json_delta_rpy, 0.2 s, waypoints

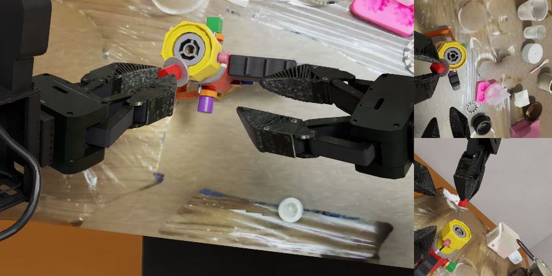R 241 -82 223, 21 93 -29, 67 -35 -65, 46. L 261 11 238, 39 -38 -84, -40 -89 21, 16. Camera 146 -210 901, 8 25 -96, 2 -97 -25

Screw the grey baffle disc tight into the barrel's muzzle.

{"right": {"position": {"x": 14.2, "y": -2.8, "z": -5.3}, "rotation": {"roll": -4.0, "pitch": -7.5, "yaw": 4.8}, "grip": 0.45}, "left": {"position": {"x": 8.1, "y": -5.6, "z": 6.1}, "rotation": {"roll": 3.2, "pitch": 5.5, "yaw": 6.1}, "grip": 0.00}}
